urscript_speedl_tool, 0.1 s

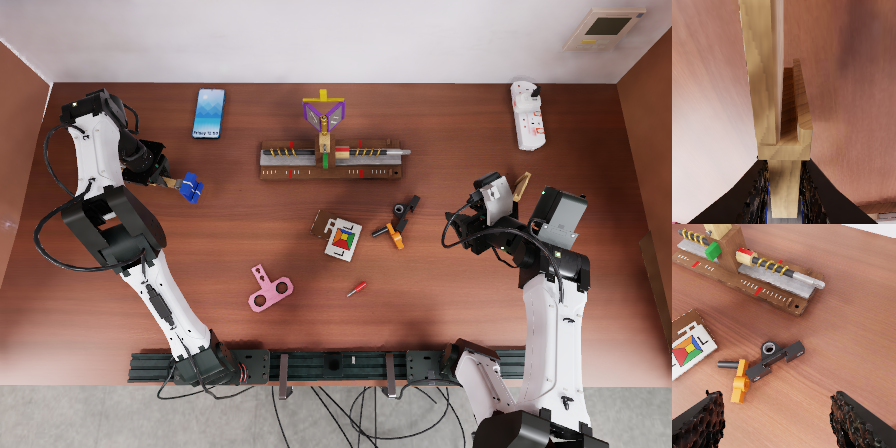R 248 692 257, -44 64 63, 86 8 51, 52. L -407 817 380, 15 99 -5, 26 1 97, 14. Camera 903, 0 95 31, 100 0 0

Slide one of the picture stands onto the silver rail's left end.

speedl(in_tool([0.000, 0.000, 0.000, 0.00, 0.00, 0.00]), a=5) # right
rq_move(106) # right
speedl(in_tool([0.000, 0.000, 0.000, 0.00, 0.00, 0.00]), a=5) # left
rq_move(255) # left
